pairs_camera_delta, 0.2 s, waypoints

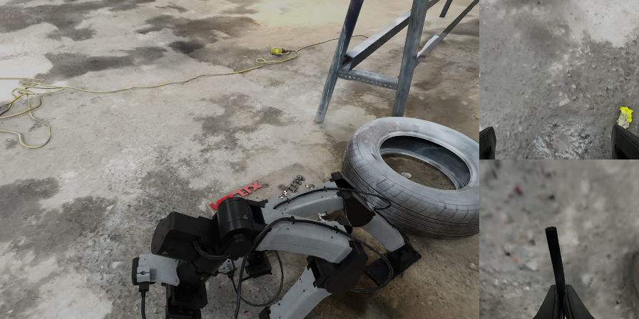R 45 343 969, 1 78 62, -28 -59 75, 6. L -139 274 625, -55 71 44, -19 -62 76, 79. Camera 916, 0 -78 -63

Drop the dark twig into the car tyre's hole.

R: position x=-3 y=-7 z=-5 rotation rx=-0.4 ry=-0.8 rz=+1.0 grip=-4 | L: position x=+0 y=+0 z=+0 rotation rx=-0.1 ry=+0.0 rz=+0.1 grip=+1
